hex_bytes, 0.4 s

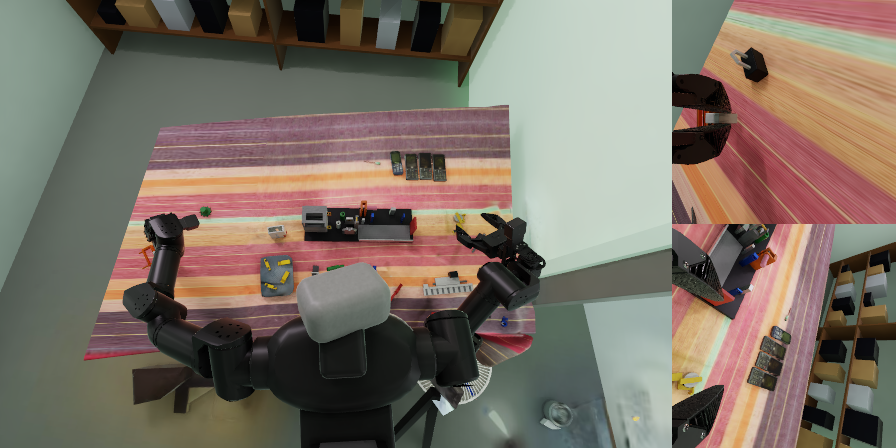R 422 1036 336, -36 56 75, 91 1 42, 92. L -708 1232 275, -45 88 -16, 48 8 -87, 12. Camera 1286, -1 96 30, 100 2 0

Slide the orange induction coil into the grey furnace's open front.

80080080080080080000077D7F3708800800800FFF
